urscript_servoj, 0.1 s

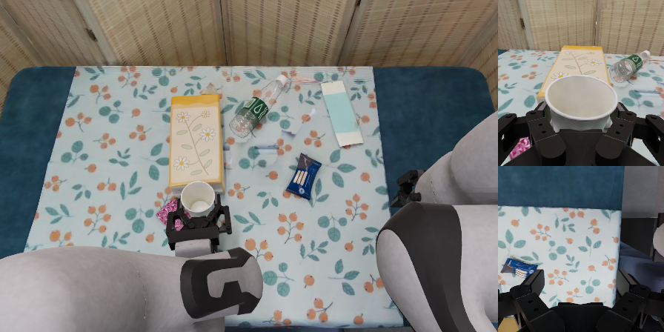R joints 1 -40 -1 -153 -1 113 46, 330 -253 302, -2 0 -100, -100 1 2, 85. L joints -12 10 -19 -160 140 116 145, 453 110 105, 93 10 -34, 10 -99 0, 67. Camera 201 -12 870, 40 1 -92, -1 -100 -1
servoj([0.0131, -0.6964, -0.0172, -2.6768, -0.0121, 1.9663, 0.7995]) # right
rq_move(0) # right
servoj([-0.2076, 0.1824, -0.3235, -2.7895, 2.4447, 2.0293, 2.5286]) # left
rq_move(53) # left

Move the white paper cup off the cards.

servoj([-0.2534, 0.1849, -0.3507, -2.7927, 2.2173, 1.9834, 2.5467]) # left
rq_move(52) # left
